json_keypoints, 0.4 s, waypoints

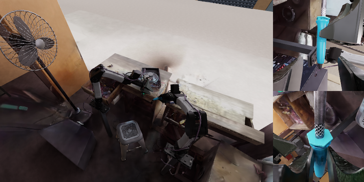R 284 -88 164, 36 60 -72, -45 -56 -69, 18. L 282 3 194, 34 -87 -36, -1 -39 92, 50. Camera -389 -285 982, 57 37 -74, 54 -84 0
{"right": {"points": [241.2, -160.0, 250.6, 292.9, -78.0, 177.5, 275.9, -99.0, 151.5]}, "left": {"points": [241.2, 107.2, 237.5, 281.7, -10.4, 225.8, 282.4, 16.7, 161.8]}}

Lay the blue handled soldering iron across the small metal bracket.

{"right": {"points": [235.9, -155.0, 254.3, 282.2, -72.0, 180.3, 273.8, -82.7, 165.7]}, "left": {"points": [241.8, 105.7, 238.3, 281.4, -12.2, 227.8, 282.7, 13.9, 164.1]}}
